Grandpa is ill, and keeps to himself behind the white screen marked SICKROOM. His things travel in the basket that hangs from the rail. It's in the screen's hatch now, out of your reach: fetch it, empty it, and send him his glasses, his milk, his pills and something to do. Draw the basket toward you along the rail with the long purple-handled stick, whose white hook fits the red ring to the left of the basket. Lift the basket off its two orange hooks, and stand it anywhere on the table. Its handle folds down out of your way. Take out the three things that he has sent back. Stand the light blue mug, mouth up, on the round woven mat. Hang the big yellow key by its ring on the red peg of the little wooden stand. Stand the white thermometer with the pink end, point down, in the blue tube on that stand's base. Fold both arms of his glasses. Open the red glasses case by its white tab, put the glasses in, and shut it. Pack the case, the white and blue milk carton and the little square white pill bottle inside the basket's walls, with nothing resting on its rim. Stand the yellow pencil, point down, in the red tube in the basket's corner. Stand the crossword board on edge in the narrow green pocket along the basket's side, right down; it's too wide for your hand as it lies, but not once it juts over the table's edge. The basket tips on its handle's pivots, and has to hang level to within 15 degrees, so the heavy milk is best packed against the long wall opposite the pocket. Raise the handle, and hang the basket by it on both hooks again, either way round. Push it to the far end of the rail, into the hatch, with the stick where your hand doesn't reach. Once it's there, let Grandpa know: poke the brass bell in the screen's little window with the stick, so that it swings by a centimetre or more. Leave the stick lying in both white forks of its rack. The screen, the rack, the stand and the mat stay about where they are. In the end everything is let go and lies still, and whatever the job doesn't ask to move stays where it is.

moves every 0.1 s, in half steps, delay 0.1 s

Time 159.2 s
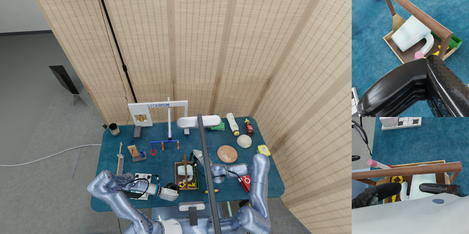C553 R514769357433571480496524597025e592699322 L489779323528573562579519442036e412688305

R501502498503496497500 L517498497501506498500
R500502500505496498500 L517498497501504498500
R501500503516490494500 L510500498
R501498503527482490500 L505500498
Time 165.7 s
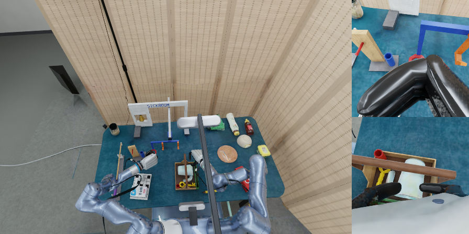C553 R514769358443582489481500598026e592703322 L443764373481570568597500526014e401689291

L453500540500474500490
L453502540500474500490
L453506540499474497490
L456504537501476498490
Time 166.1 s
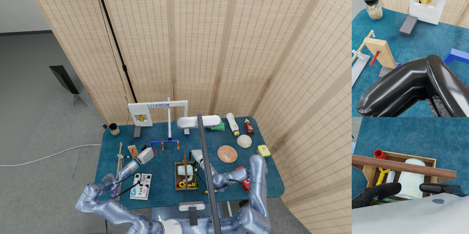C553 R514769358443582489481500598026e592703322 L433764382469571564590500544014e401690291

L475504521500486500490
L481506518498488499490
L477506520500488500490
L480506519500488500490
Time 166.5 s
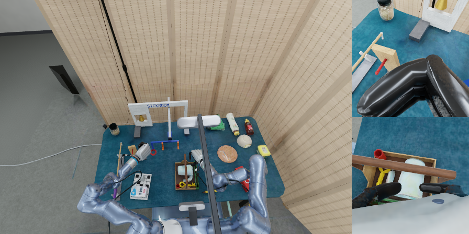C553 R514769358443582489481500598026e592703322 L427765386462570560585500553014e401692291

L484506515500490500490
L490504513499492497490
L490504513501494498490
L490504511500494500490
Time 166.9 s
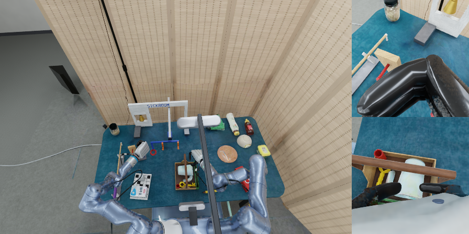C553 R514769358443582489481500598026e592703322 L424766389459571558581500558014e401693292

L491504509500494500490
L491502509500494500490
L494504508
L498502504
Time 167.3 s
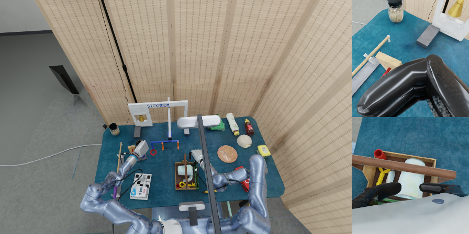C553 R514769358443582489481500598026e592703322 L422766391456570556579501561014e401694292

hold
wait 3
L498512504
L497524505504500502490
L499530502
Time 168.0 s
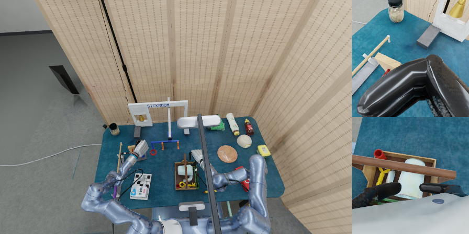C553 R514769358443582489481500598026e592703322 L422768392456569557579500562014e402697293

L501532498
L498534499
L501540498
L502540496
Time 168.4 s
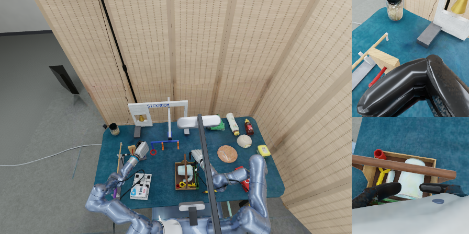C553 R514769358443582489481500598026e592703322 L422775392455569557579500562014e403703294

L502534496
L501526498
L501516498
L501512498
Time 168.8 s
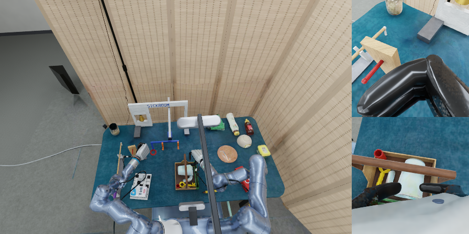C553 R514769358443582489481500598026e592703322 L422781392455569557579500562014e405708294

L501514498
L501518498
L499516497
L499516497
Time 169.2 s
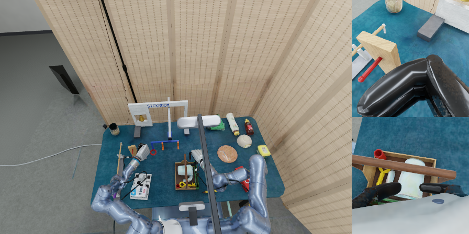C553 R514769358443582489481500598026e592703322 L422783392456569557579500562014e406710295

L501514498
L501508498498500499514
L501504498498500499506
hold
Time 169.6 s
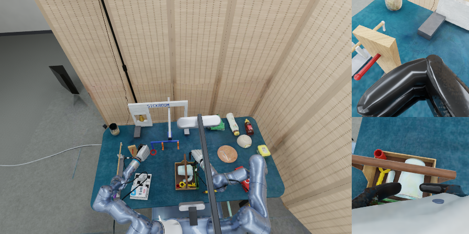C553 R514769358443582489481500598026e592703322 L422785392456570556579500562015e407712295

hold
hold
hold
L500500500500500500517
L500500500500500500517
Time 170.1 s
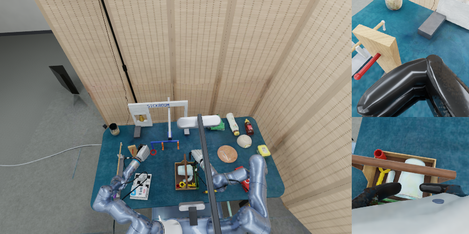C553 R514769358443582489481500598026e592703322 L422785392456570556579500562019e407712295

L500500500500500500509
hold
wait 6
R490518498 L508486488
R482534496 L517472477
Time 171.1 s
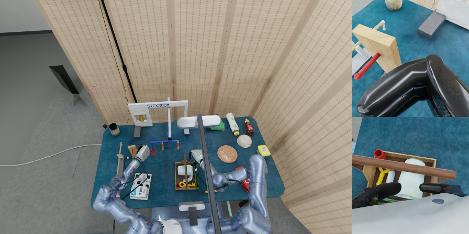C553 R514769358443582489481500598026e591703322 L423785391456570557579500561025e406711294

R470536493 L516464474
R460528495 L514464475
R446514497 L514466475
R440508496 L514466474
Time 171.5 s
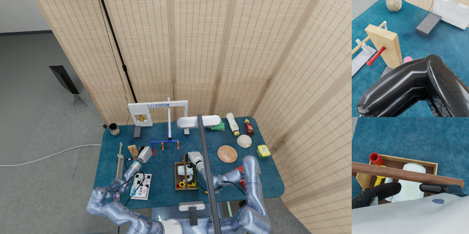C553 R507775358444582489481500598026e584709323 L428778386456570557579500561025e402705291

R437510497 L505480485
R440516496 L497494497
R444524496 L496500500
R446532497
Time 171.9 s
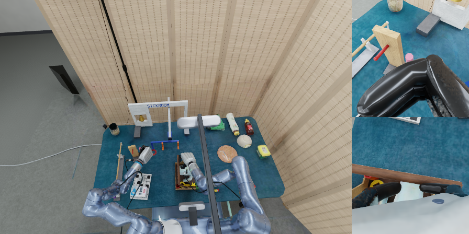C553 R494778357444582489481500598026e571713325 L429775383456570556579500561025e400702289

R453538498
R460538497
R476528495e478524490
R482524496e484522491
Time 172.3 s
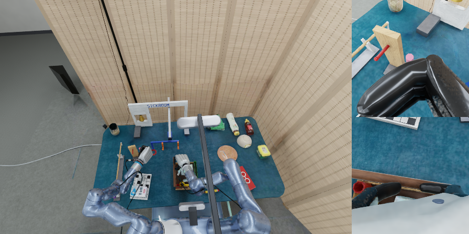C553 R487784357444582489481500598026e564717323 L429775383456570556579500562025e400702289

R486526498
R487524499
R490514498
R492512498
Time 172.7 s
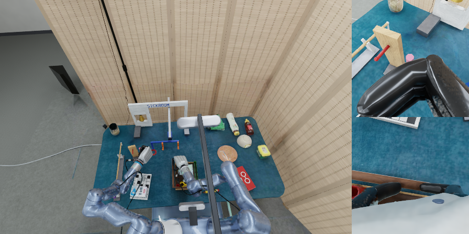C553 R484789357444582489481500598026e561720322 L429775383456570556579500562025e400702289

R492514498
R495516497e485496500
R495516497e482494501
R496516498
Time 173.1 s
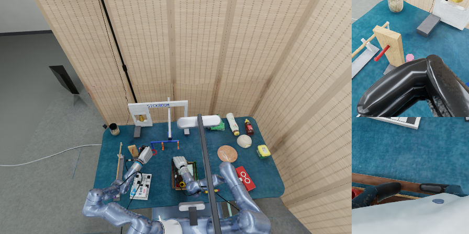C553 R483791357443582489481500598026e559721321 L429775383456570556579500562025e400702289

R496514500
R495510497
R496504498
hold
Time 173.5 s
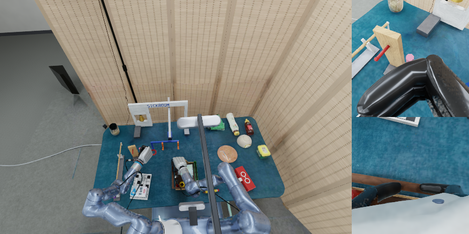C553 R483793357444582489481500598026e558721321 L429775383456570556579500562025e400702289

hold
R509478500
R518454499
R527456504499504502529
R529470504499504502529
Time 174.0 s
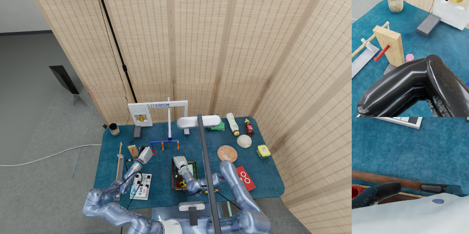C553 R485787357443582489481500598039e561718323 L429775383456570556579500562025e400702289

R530486501496506500540
R530492503495506502531
R547496502492508503525
R567498502489512504514
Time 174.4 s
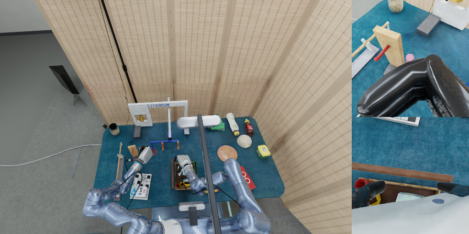C553 R492785357442580488485504599082e568715324 L429775383456570556579500562025e400702289

R565498503492512503507
R565506503492510503500
R565512502489510504500
R565512503489510504500
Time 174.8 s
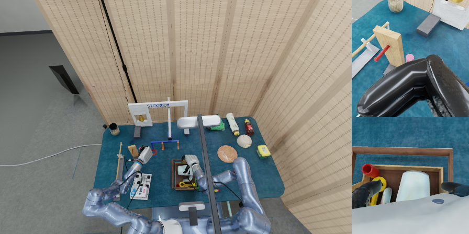C553 R506786357438578488492510599086e578714323 L429775383456570556579500562025e400702289

R539506501495506502500
R529512500496506500500
R525518498495506502500
R528520502496506500500
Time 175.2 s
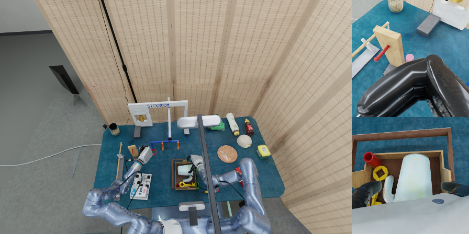C553 R512788357437576487497514599086e585714322 L429775383456570556579500562025e400702289

R522516504498506499500
R518512504
R517512501498504499500
R515512500
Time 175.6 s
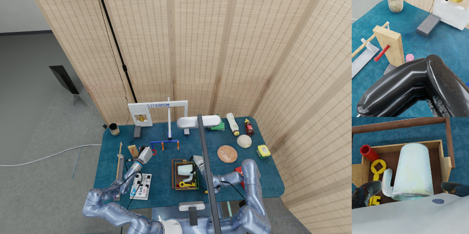C553 R516791358437576488500515599086e587715321 L429775383456570556579500562025e400702289

R513510501496504500500
R514510502
R514508504
R507504503
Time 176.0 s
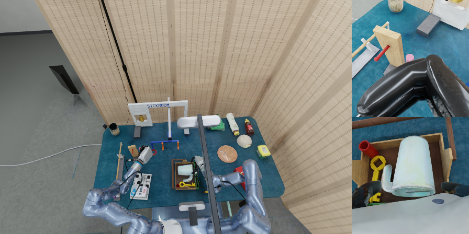C553 R518793358436576487501517599086e588715320 L429775383456570556579500562025e400702289

R504500502
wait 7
R495518497
R488530497
R489528495
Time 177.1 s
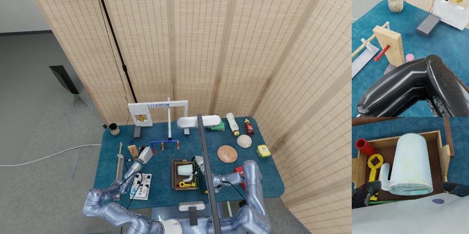C553 R518795358436576488502517599086e588716320 L429775383456570556579500562025e400702289

R491522496
R492522498
R493522497
R495518497
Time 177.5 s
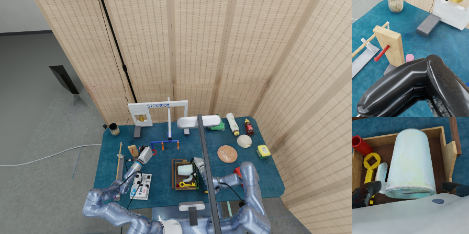C553 R516800358436576488502517599086e586720319 L429775383456570556579500562025e400702289

R496510498
R496510498
R496514500
R495516497
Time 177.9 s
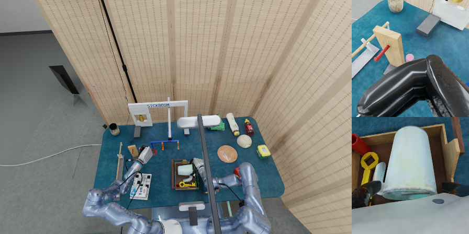C553 R516801358436576488502517599086e585721319 L429775383456570556579500562025e400702289

R495512497
R496508498500500500487
R498504499500500500487
R498502499500500500495
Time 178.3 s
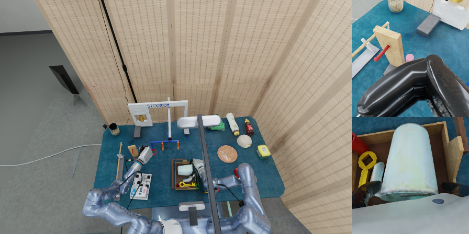C553 R515803358436576488502517599081e584723318 L429775383456570556579500562025e400702289

hold
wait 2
R500500500500500500483
R500500500500500500483
R500500500500500500492
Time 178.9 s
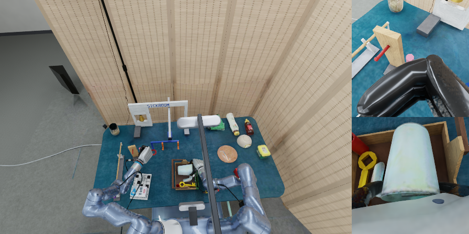C553 R515803357436576488502517599074e583723318 L429775383456570556579500562025e400702289

R500500500500500500492
R500500500500500500492
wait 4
R498486499500500485490
R494474499500500471490
R486466498500500467490
